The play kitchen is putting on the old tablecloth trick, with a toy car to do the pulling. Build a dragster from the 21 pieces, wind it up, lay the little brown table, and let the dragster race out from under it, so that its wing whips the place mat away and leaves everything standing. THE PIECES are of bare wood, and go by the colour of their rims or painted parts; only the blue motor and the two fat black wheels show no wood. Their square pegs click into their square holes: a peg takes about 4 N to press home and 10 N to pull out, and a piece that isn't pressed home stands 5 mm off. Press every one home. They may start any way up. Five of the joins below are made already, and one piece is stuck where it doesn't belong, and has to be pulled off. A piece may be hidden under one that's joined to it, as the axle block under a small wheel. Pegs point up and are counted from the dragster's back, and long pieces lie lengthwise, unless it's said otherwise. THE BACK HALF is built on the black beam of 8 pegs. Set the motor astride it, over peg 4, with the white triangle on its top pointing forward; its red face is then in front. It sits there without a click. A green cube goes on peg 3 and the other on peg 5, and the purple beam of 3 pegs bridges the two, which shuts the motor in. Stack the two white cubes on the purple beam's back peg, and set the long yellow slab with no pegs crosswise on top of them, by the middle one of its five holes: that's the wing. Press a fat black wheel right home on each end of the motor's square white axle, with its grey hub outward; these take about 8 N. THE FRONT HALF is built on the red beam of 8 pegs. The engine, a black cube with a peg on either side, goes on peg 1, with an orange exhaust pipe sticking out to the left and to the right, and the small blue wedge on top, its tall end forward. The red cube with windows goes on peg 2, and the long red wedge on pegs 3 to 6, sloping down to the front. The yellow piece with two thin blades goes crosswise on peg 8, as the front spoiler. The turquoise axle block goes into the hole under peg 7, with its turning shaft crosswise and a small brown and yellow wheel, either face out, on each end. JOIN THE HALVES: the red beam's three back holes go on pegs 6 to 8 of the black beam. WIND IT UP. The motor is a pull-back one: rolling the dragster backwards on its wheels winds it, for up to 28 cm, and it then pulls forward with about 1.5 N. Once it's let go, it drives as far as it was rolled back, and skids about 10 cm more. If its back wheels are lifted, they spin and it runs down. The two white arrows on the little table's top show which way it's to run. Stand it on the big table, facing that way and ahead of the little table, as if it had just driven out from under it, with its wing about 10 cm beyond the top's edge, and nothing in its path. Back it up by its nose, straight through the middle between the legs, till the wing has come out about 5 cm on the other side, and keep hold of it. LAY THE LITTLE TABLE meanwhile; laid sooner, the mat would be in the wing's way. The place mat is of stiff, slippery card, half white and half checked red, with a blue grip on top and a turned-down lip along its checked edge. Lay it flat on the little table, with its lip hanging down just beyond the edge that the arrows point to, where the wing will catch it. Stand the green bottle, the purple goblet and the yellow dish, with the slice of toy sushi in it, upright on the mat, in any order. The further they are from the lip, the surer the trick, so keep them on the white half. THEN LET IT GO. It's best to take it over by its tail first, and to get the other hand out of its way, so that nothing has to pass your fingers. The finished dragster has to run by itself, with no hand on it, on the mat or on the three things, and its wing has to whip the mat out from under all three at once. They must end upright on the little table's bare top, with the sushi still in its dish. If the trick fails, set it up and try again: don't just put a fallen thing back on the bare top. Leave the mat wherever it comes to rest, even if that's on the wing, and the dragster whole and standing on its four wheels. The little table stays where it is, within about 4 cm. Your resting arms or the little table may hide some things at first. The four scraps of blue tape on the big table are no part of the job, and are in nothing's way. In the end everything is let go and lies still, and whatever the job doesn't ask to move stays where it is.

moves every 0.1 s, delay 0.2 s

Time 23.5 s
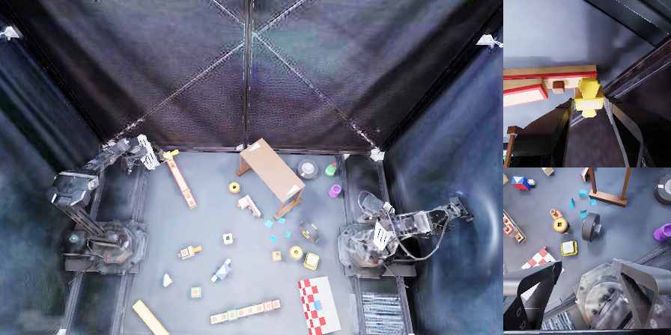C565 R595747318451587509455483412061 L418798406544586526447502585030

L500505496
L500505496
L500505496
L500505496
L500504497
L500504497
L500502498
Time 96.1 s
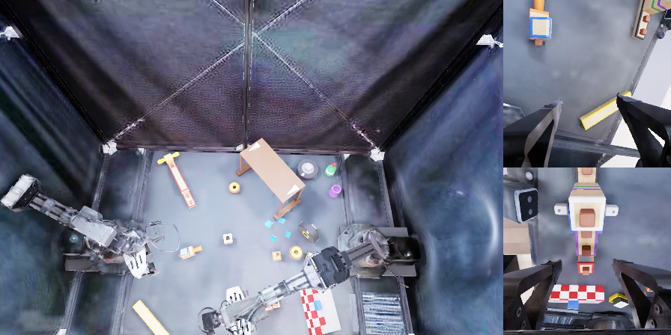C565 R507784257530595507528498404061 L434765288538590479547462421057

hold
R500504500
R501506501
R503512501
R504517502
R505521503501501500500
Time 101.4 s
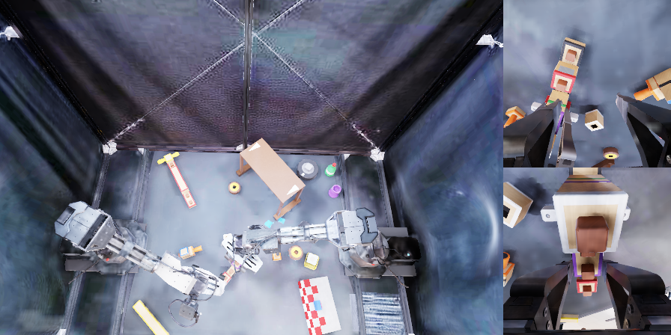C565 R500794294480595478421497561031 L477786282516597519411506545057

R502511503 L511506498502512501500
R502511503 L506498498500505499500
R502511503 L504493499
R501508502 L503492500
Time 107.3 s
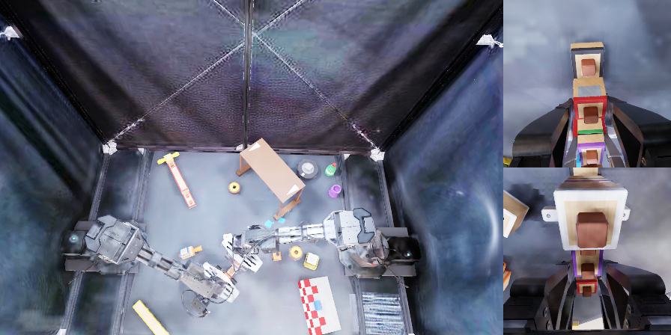C565 R500797295482596478421499561031 L487801285516596523421498561031

R513520501501498494490 L502470498
R514521500501498493490 L504466498499499497490
R515522499501498492490 L505463497498499496490
R513517499501498494490 L506461497498499495490
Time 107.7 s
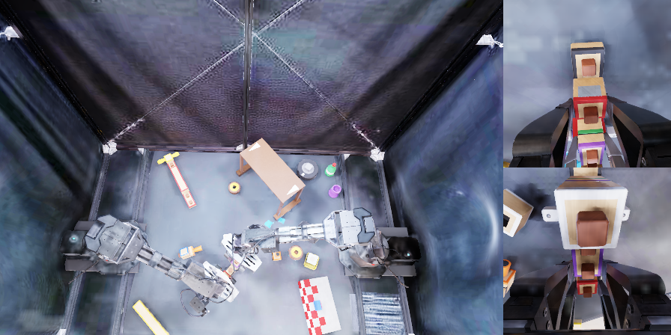C565 R499796296480596479422497562031 L485800286512596524421495561031

R511512498500499496490 L507459496498499494490
R508508497500499497490 L508461497498499494490
R505505496500499498490 L510463497498499493490
R507509496500499497490 L510467497498499493490
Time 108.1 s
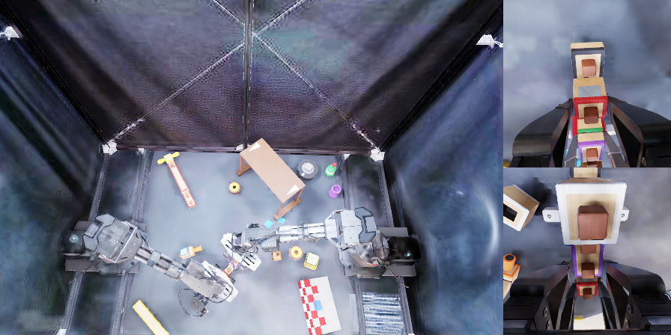C565 R498794296477595479422495562031 L484796286510596525421492561031

R507512497500499496490 L511470497498500493490
R508513496500499496490 L511471497498500492490
R508513496500499496490 L512472497498500492490
R508514496500499496490 L511473497498500492490
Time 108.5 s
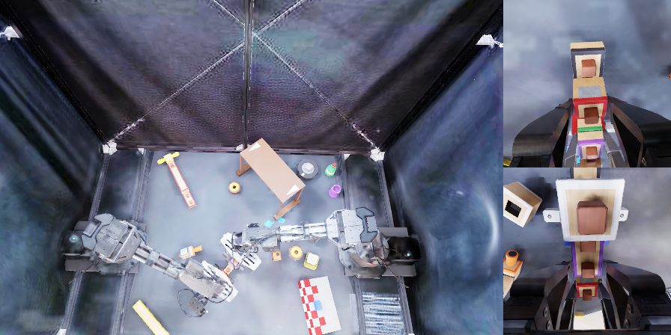C565 R498793296477595478422495562031 L484795286509597525421492561031

R508514496500499496490 L511473497498500492490
R508515497500499496490 L511477498499499493490
R508518497501499495490 L510481499499500494490
R504506498 L498505499
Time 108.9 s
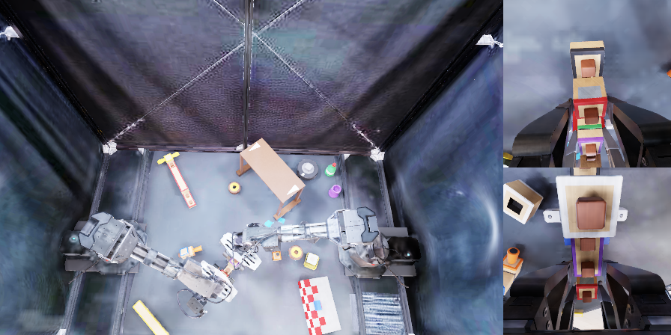C565 R498793296478595478421496561031 L485790285514596524420497560031

R502501499 L494514499501500505490
L494514499501500505490
L495513500501500504490
L497509499
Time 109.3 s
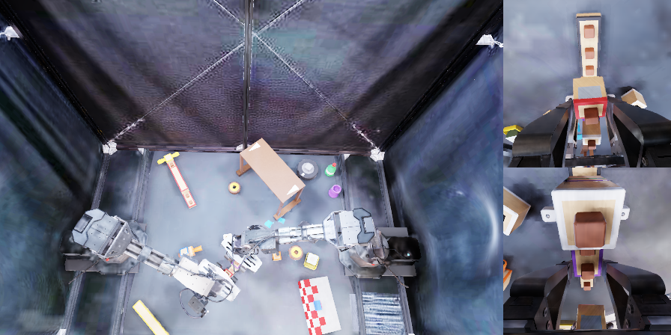C565 R500797295481596479421498561031 L488785285519596523420501560031

L497506500
L497504501
L498502501
hold
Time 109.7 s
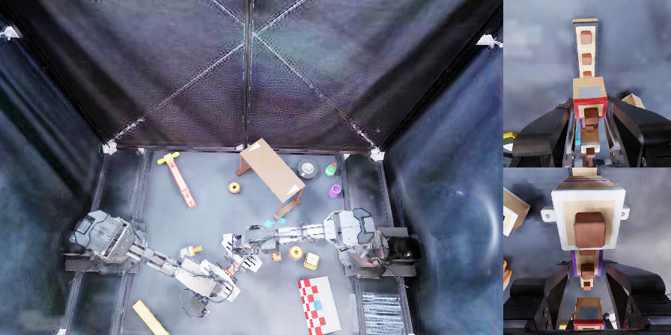C565 R500797295481596479421498561031 L487787285516596523420499560031

hold
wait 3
R500499500500500500528 L493498502
R500499500500500501528 L485496505
R499499500500500501519 L466490514
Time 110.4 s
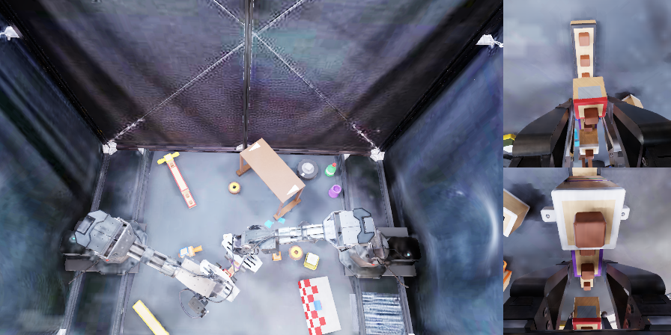C565 R500797295481596479421498561034 L486788285516596524420498560031

R498498500 L451484519499501498490
R498498500 L444484529499498498490
L443486536499494498490
R499497500 L448490548500485499490
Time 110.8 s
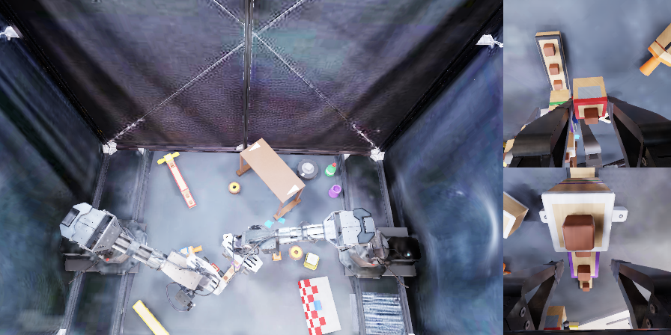C565 R500797295482596479421499561057 L474786291515596524420497560031

R499496501 L453493559501478499490
R502487502 L456497565502472499490
R503479504 L457499566503468499490
R510471502502497498487 L460502567504463499490
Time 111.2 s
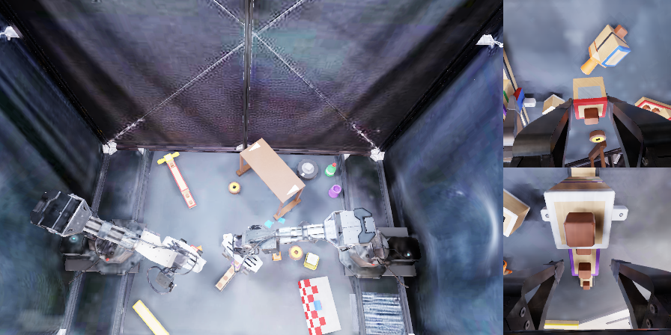C565 R500796295481596479421498561057 L456782307512596526411499545031

R516468500505495496487 L462505568504460500490
R534468495515489490492 L472509569504458501490
R548469490523483486500 L481513571504456501490
R556478491530480484500 L495517569503460501490
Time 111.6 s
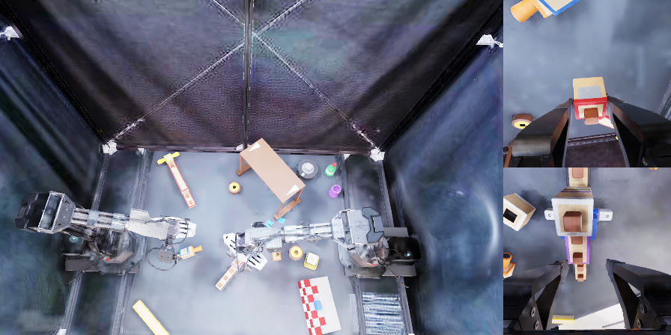C565 R505787296486597483418499558045 L443783330500595533400500501031

R557486497535479485500 L510518567503465500490
R553505507538478488500 L516520553502477500490
R548520511540477490500 L517522540501485500490
R538538513538472491500 L512519523501493500490
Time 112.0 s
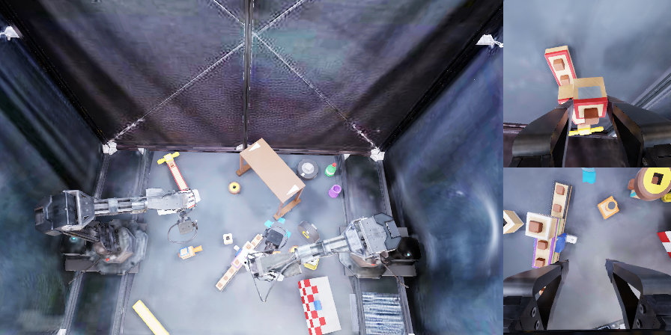C565 R523779292503599517407496535044 L441789352483593532410498456031

R531549513537468492500 L507517513501497499490
R520548513529473493500 L504510507
R513541512521479494500 L503506504
R507526511512489495500 L500503503
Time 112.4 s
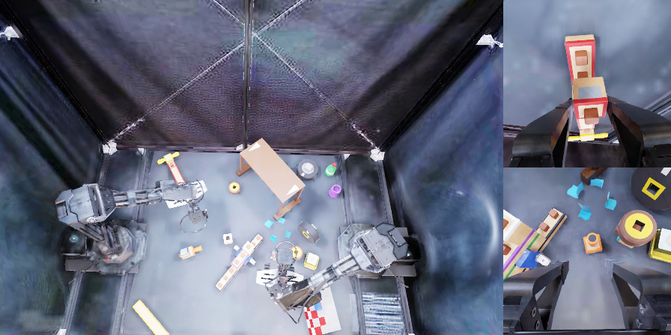C565 R536791293497582557400496501044 L445795359480593531414499448031

R503515509507495497500 L500502502
R503509506504499498500 L500502501
R503507505503500498500 L500502501
R503507505503500497500
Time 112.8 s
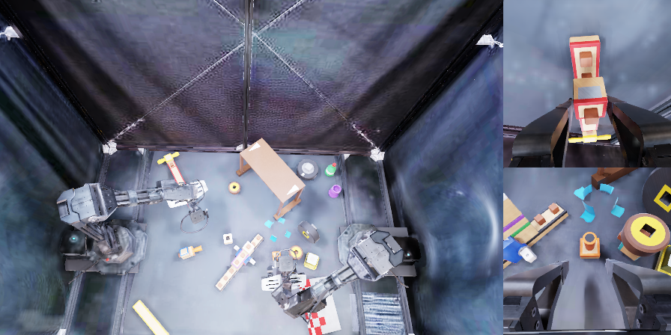C565 R537797295490575565401499487044 L445796360481593531414499448031

R503506504503500497500
R502505503
R501502503
hold
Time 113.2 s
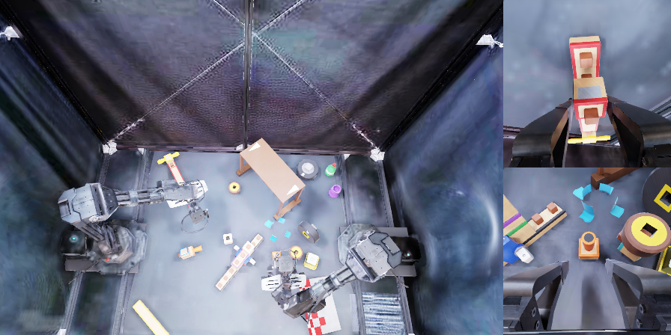C565 R538799296491574567401500487044 L445797360480593531415499448031

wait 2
L500501502
L498504503
L499504503
L498503501
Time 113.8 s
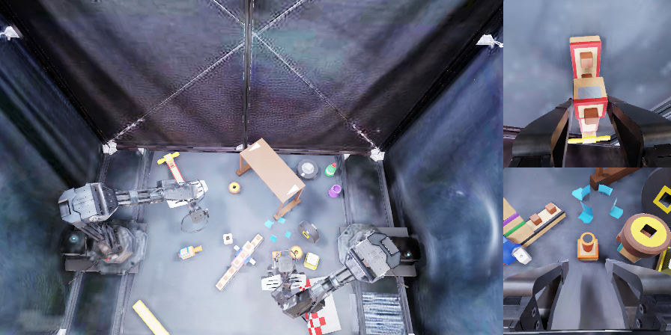C565 R538799296492573567401501487044 L445797361480593531415500448031

L498502499
L498501499
L498501498
L498501499
L499502499
L499502499
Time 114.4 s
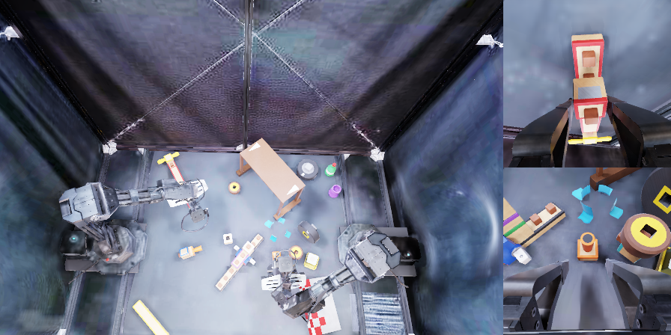C565 R538799296492573567401501487044 L445798361481593531415500447031

L500504499
L500505500
L500503500
hold
hold
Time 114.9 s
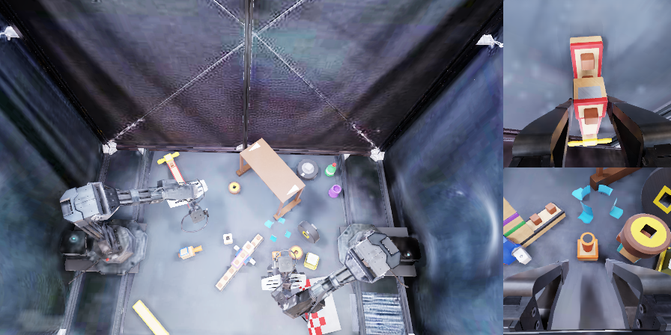C565 R538799296492573567401501487044 L445799361480593531415500448031

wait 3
L500501499
L500501498
L500500498
L499500498
L499500498
L499499498
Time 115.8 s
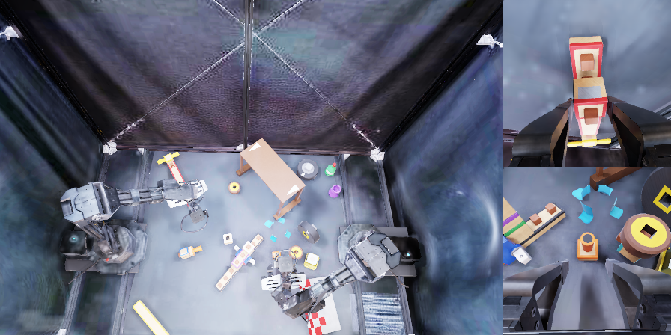C565 R538799296492573567401501487044 L444799361480593531415499448031

L500499498
L500498499
L501499500
L502499501
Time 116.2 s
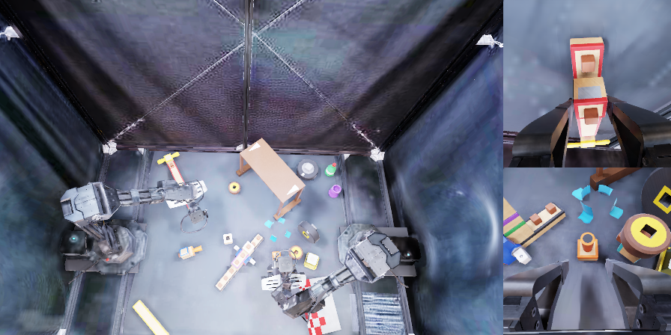C565 R538799296492573567401501487044 L444800361480593531415499447031

L502500501
L502500501
L502500501
hold
L502500500
L502500500
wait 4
L500502500
L500505500
L499507499
L498509497499499501490
L496510496
L495511495498500502490
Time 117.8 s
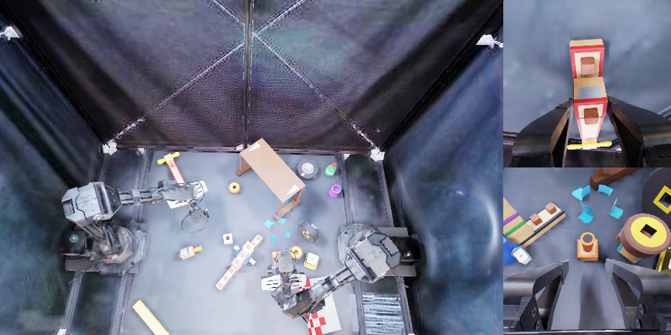C565 R538799296492573567401501487044 L445801361481593531415500447031

L495511494497500502490
L500500500500500500490
hold
L499502499
L499502499
L499502499499500501528
L499501499499500500528
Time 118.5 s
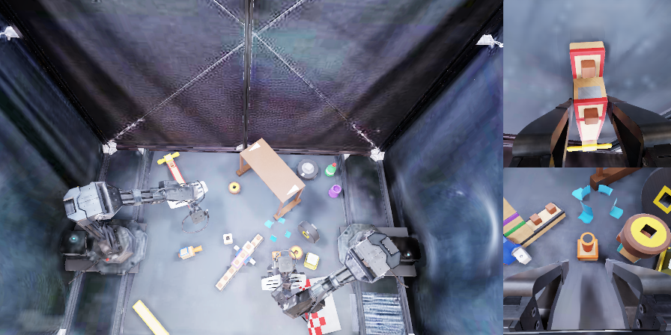C565 R538799296492573567401501487044 L445801361480593531415500447031

L499501499500500500520
hold
hold
hold
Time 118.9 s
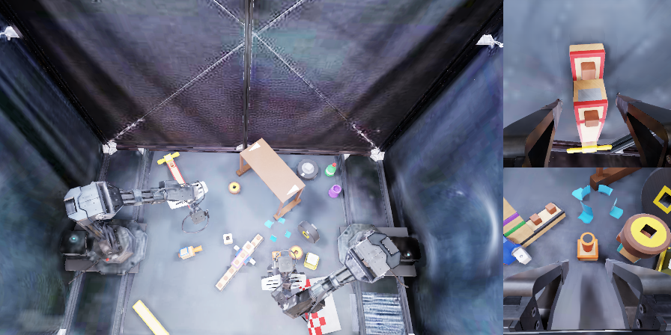C565 R538799296492573567401501487044 L445802361480593531415499447057

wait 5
L501497500
L502495499
L503487496
L506479494
L507473485
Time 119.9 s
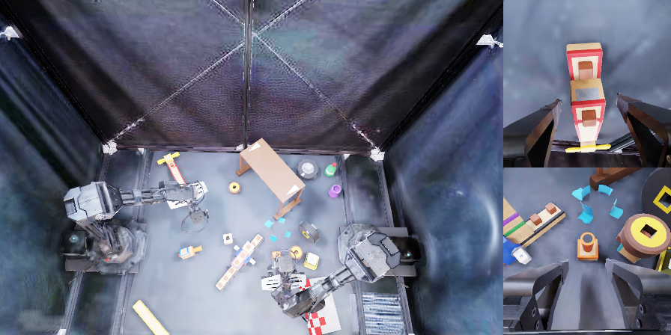C565 R538799296492573567401501487044 L444802361479593531415499447057

L507471477500502498500
L500477459499504497500
L493484445498505496500
L487492432496507497500
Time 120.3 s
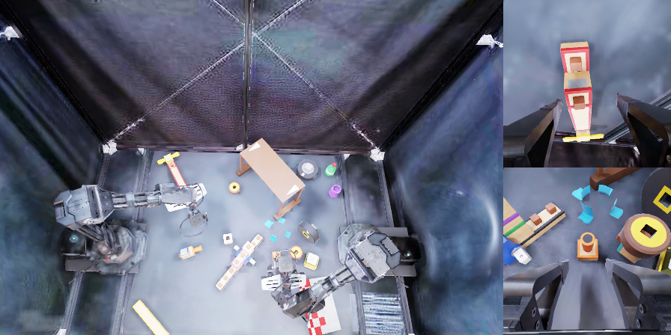C565 R538799296492573567401501487044 L444794354480593531415499447057

L485495427496508498500
L495497426496508498500
L505497427496508499500
L516498430496508500500
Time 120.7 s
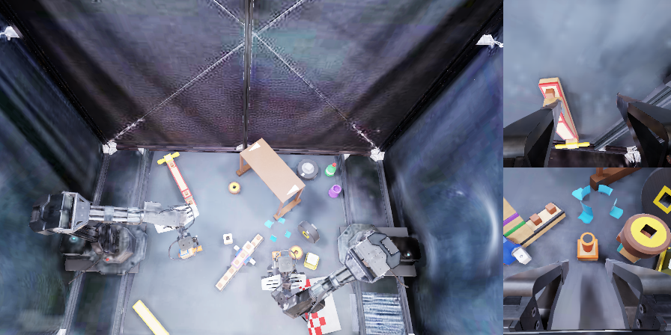C565 R538799296492573567401501487044 L441790332487595529411502454057

L523498433496507500500
L522501450497505500500
L517504465498503500500
L511504482
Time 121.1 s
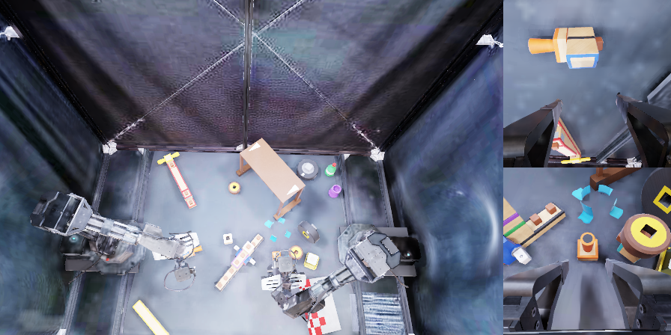C565 R538799296492573567401501487044 L445789308490596526408501462057

L507503491
L505501496
L504500497
L504500496
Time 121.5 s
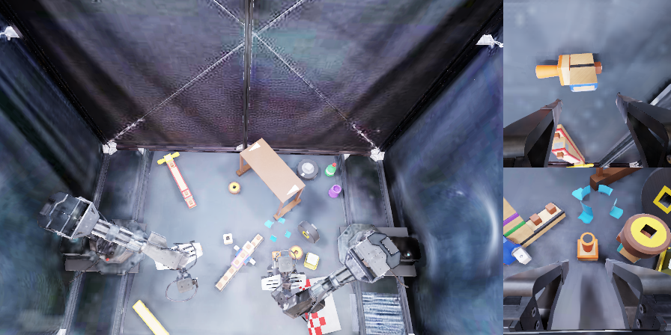C565 R538799296492573567401501487044 L447790302490596525407500463057

L505500497
L504500497
L502500499
hold
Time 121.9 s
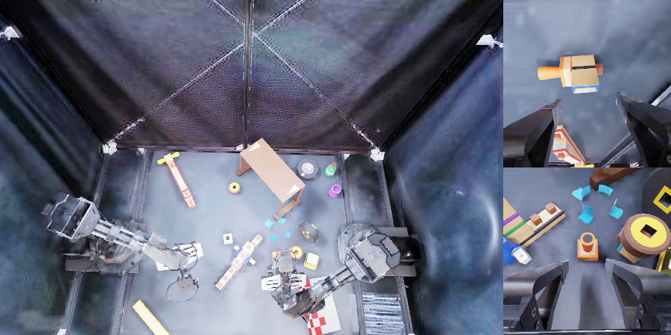C565 R538799296492573567401501487044 L448790302490596525407500463057

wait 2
R500503503 L500503501
R500505505 L500507502
R499511511 L499515504
R499517516 L497521507
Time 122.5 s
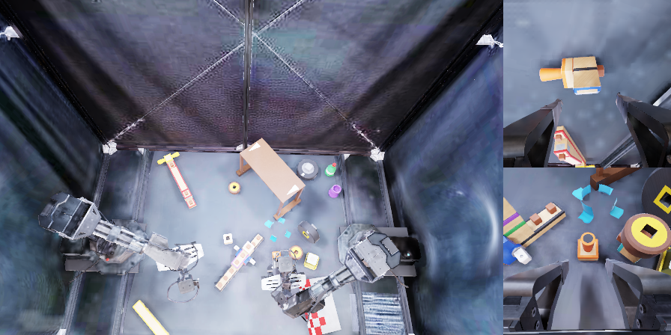C565 R538799296492574567401501487044 L448790301491597524407500463057

R500517517 L495522508
R501515514 L494519509
R502510509 L495513508
R502507505 L495507507
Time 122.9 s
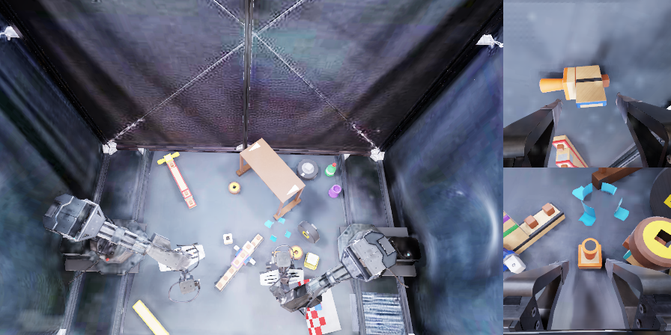C565 R537803301492574567401501486044 L449796302492597524406501465057

R502504502 L495504505
R502503501 L495503505
R502503502 L495503504
R503502502 L495503504
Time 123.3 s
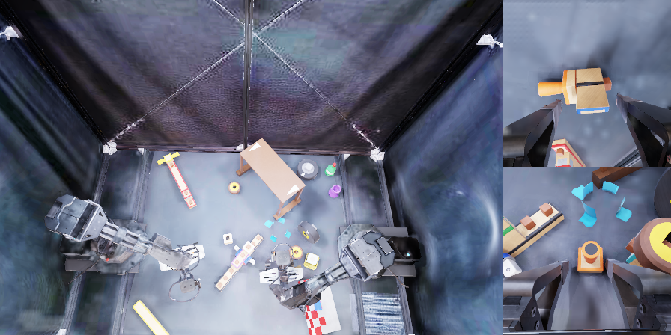C565 R537805302491574567401501486044 L449798302492597524406501465057

R502502501500500500474 L497502504501499501461
R501501500500500500474 L498501503500499501461
R500500500500500500485 L499500501500500501474
R500500500500500500488 L499500501500500501489
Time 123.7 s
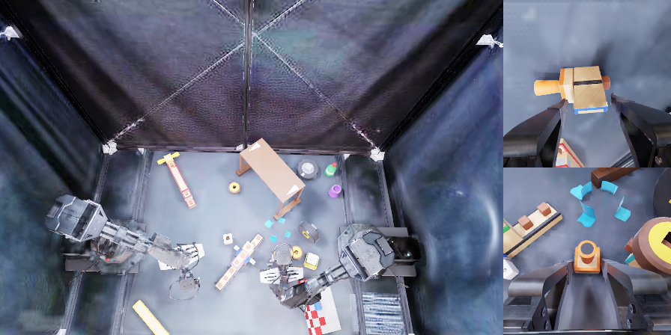C565 R537805302492574567401501486032 L448799303491596524407500464037

R500500500500500500488 L499500500500500500489
R500500500500500500488 L499500499500500500489
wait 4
R500496500 L500496500
R500492500 L500492500
R498480501499498502490 L499485499498497501490
R494467501499496503490 L499478497496493500490
